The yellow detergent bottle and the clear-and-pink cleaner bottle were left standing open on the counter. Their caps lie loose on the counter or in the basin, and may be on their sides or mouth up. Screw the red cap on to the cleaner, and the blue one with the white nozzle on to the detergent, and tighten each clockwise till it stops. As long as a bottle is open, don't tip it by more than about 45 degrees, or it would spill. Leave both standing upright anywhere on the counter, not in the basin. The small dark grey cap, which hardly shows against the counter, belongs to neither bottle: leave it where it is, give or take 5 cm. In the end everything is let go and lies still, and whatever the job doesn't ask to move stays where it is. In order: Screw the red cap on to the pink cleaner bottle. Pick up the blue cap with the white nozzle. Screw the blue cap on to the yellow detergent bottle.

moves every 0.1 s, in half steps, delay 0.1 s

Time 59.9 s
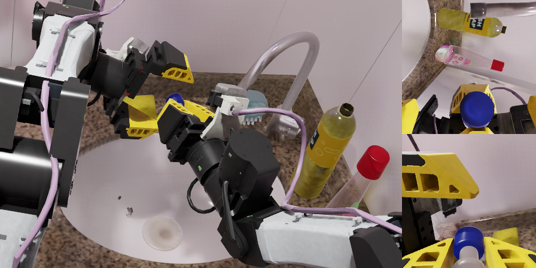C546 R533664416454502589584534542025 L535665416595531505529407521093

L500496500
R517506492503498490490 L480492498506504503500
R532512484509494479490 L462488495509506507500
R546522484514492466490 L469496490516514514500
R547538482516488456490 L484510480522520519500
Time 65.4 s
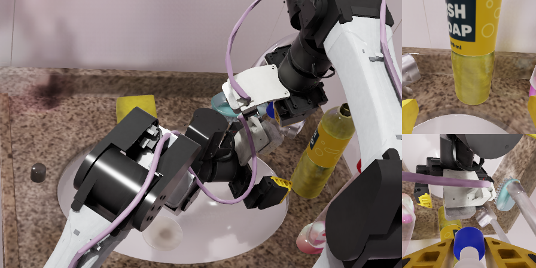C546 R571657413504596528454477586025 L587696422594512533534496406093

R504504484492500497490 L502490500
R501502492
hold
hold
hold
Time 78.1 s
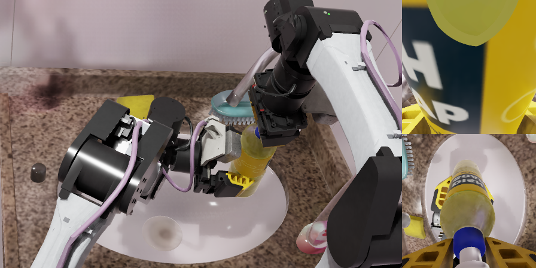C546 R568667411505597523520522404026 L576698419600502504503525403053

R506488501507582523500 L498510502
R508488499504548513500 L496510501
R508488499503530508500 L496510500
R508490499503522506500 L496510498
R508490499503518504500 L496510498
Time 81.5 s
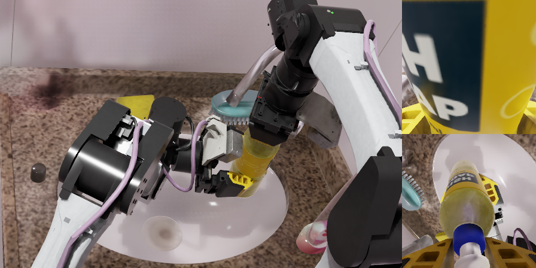C546 R569665411505597524473525407030 L576698420600503505504524403053

R494504499500494500515 L500498496
R480538501487488504500 L514458488515512494490
R475556505479486505500 L524428485526516489490
R477552505481488506500 L524426485528516487490
R480524499487490506500 L524428487528516487490
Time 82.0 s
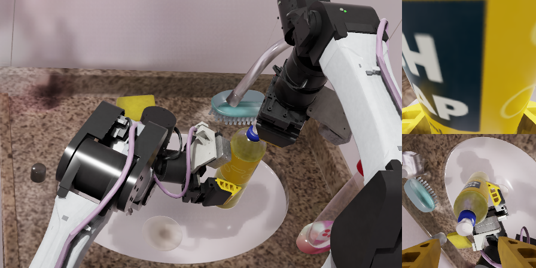C546 R571662411508596528471529409049 L573708421599510511510512401053

R485490494495492505500 L517434494526512489490
R489458489504494502500 L524434505515500490490
R490438487508492503500 L533434512505488493490
R490434481514492502500 L554426521493476495490
R493436475518490502500 L569416529486468496490
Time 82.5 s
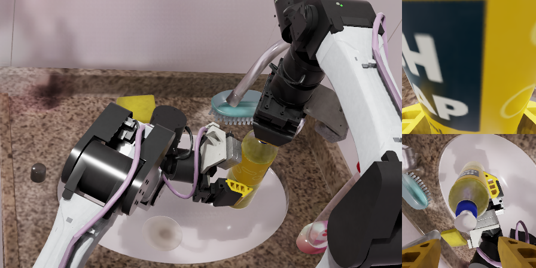C546 R570660411505596526473527407049 L578704419599507508507515401053

R495450475514492502500 L553426531486470496490
R497452475518494502500 L554434539486468496490
R497458477520492502500 L557442547484466498490
R496464481520494501500 L548450548484468498490
R496468481520492501500 L554454551488470497490
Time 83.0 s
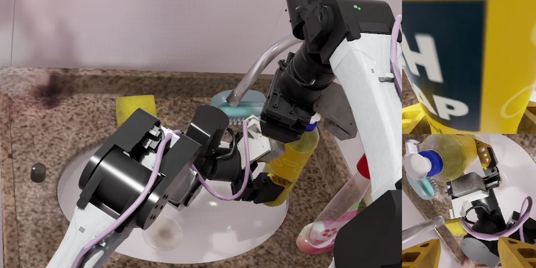C546 R570653407503594534476534409049 L592697421598510519518504402053

R496474487518494500500 L559460542493476495490
R499480492518494500500 L559466540495480495490
R499482496516494498500 L552486535497482496490
R498482498514494498500 L540514533494484497490
R498482500512494498500 L528536532492486501490
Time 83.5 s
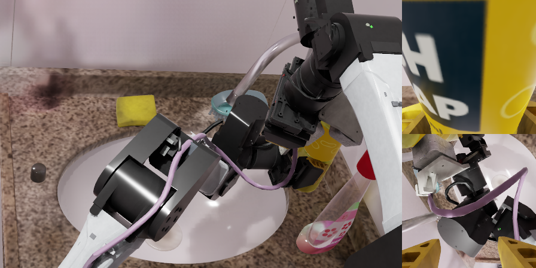C546 R569651404501591541478540411049 L605688425596509527527501404053

R500484500510496497500 L518540531492486501490
R500486500508496497500 L511532526496488500490
R500486500508498497500 L509518523500490496490
R500486502508498497500 L509510521505492495490
R500486502508498497500 L509504521507494493490
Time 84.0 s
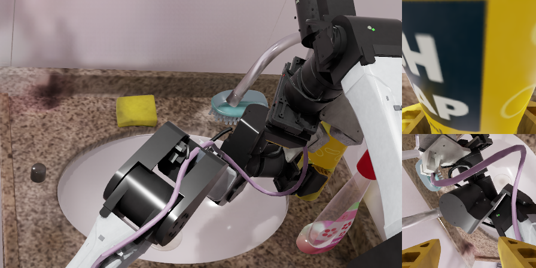C546 R569650403501591542480542411049 L608695426595514529530496405053

R500488500506498499500 L506506519507494493490
R502492500 L504508517507494493490
L502504516507494493490
L502504516507494493490
L502504514507494495490
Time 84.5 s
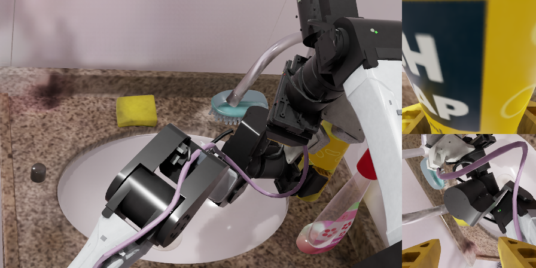C546 R569649403501589545481544412049 L609697427595514529530496405053

L500504514507494495490
L500504514507494495490
L500504514507494495490
L500504512505494495490
L499504510502496496490
L499504506
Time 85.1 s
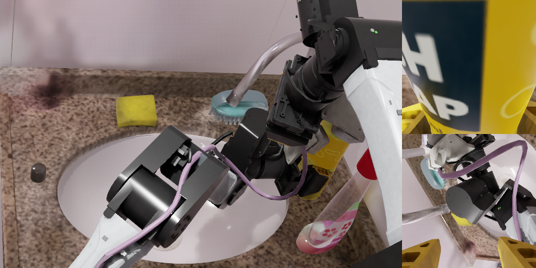C546 R569648403501589545481544412049 L609697428595511531531498405053

L500504504
L498504502
hold
L500504500
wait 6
L498504500500500500540
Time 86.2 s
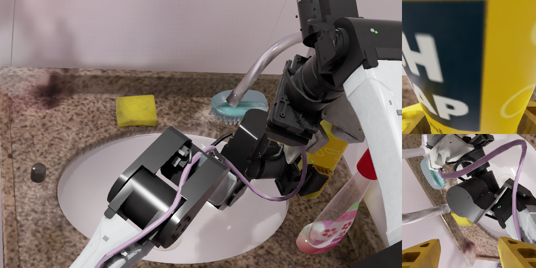C546 R569648403501589545481544412049 L609697429594510532532498405053

L498504500500500502540
L498510498498500502529
L495530495491500507500
L495536495489500509500
L495536495489500509500
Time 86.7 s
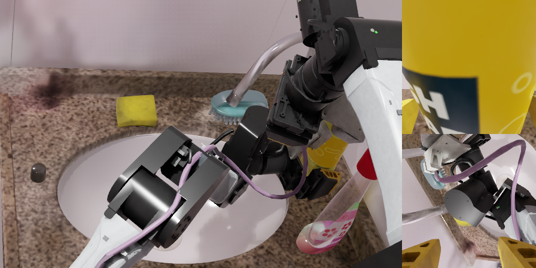C546 R569648403501589545481544412049 L610692429595505532532502405093

L495534493489500509500
L497530494491500507500
R498488500 L479516489493500505500
R498476500 L463496487
R500468500 L448476481
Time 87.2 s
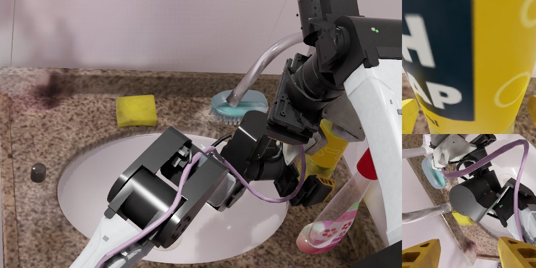C546 R569647404501589546481545413049 L608700427594512531532497405093

R500472496 L445436485509500495500
R501480490 L448406494516502488500
R501492488494500499500 L466402498520502486500
R503496488494500499500 L476414495520504486500
R503498490494500499500 L481434490515506490500
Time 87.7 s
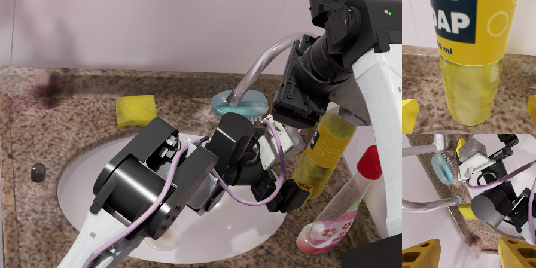C546 R569641405501588548481547414049 L598700425593516533535493406093

R501496492 L481442488513506492500
R499496494 L481440494513504492500
R499498494 L482436496515504492500
R501498494 L484432496515504490500
R501500494 L485434494515504492500
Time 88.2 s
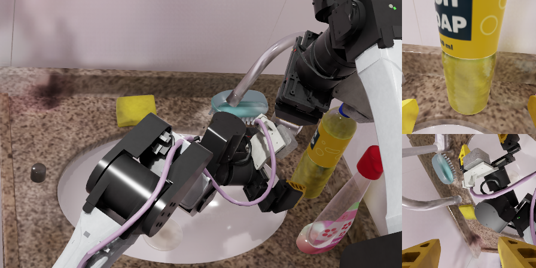C546 R569639404501588547481546414049 L594699423593516533534493406093

R501500494 L485438494515504492500
R501502494 L490442497515504492500
R500504496 L496444500515504492500
R499506496 L500446500515504492500
R499506496 L500448500515504492500
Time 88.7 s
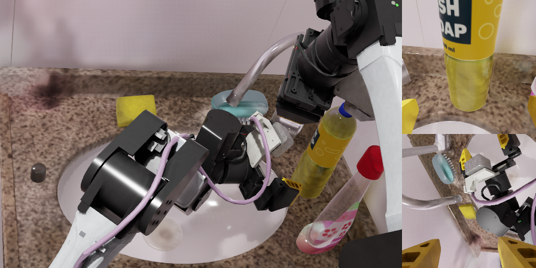C546 R569638404501588547481546413049 L592697422593516533534493406093

R500506496 L500448500515504492500
R500504496 L500448500513504492500
R498504498 L498452500513504494500
R498504498 L498466500509502495500
L500484500
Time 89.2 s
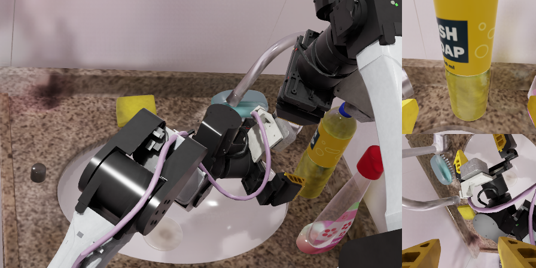C546 R569638404501589546481545413049 L592691422594511532532497405093

hold
L500512500
L500512500
L500512500
L500512500
L500510500
L500510500
L500510500
L500510500
L500510500
L500510500
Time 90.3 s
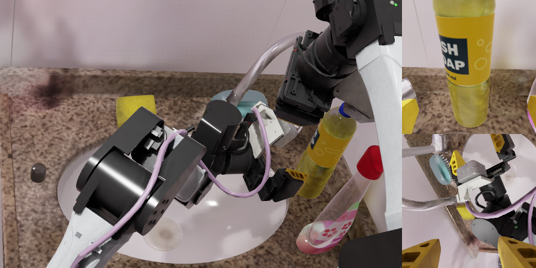C546 R569638404501589545481545413049 L592689422594509532532499405093

L500510500
L500508500
L500508500
L500506500
L500506500
L500506500
L500506500
L500506500
L500506500
L500506500
L500504500
L500504500
hold
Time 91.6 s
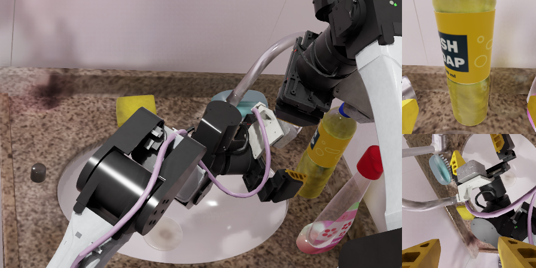C546 R569639404501589545481545412049 L592690422594510532532498405093

hold
hold
hold
hold
hold
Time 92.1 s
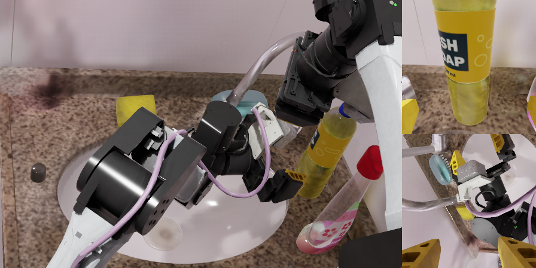C546 R569639404501589545481545412049 L592690422594510532532498405093

done
